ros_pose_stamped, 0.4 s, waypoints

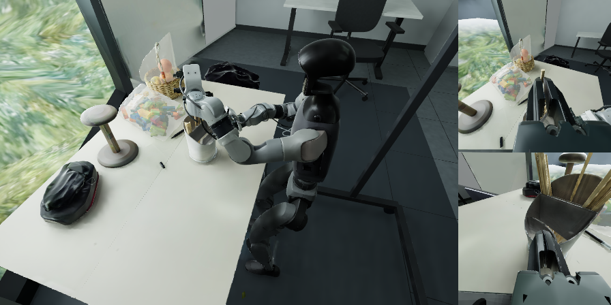R 346 1 118, 76 60 -23, 62 -78 0, 0. L 416 -4 329, 49 -85 -19, -87 -49 -3, 3. Camera 77 655 757, 21 -66 -72, -95 -30 0
right_pose: {position: {x: 0.3464, y: 0.0009, z: 0.1179}, orientation: {x: -0.741, y: -0.258, z: -0.585, w: 0.203}}
right_gripper: {position: 0.0000}
left_pose: {position: {x: 0.4159, y: -0.0037, z: 0.3288}, orientation: {x: 0.660, y: -0.396, z: 0.557, w: 0.311}}
left_gripper: {position: 0.0028}

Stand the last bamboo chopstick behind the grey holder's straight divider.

right_pose: {position: {x: 0.3456, y: -0.0010, z: 0.1111}, orientation: {x: -0.750, y: -0.257, z: -0.575, w: 0.201}}
left_pose: {position: {x: 0.4200, y: -0.0305, z: 0.2396}, orientation: {x: 0.684, y: -0.429, z: 0.528, w: 0.264}}
left_gripper: {position: 0.0000}
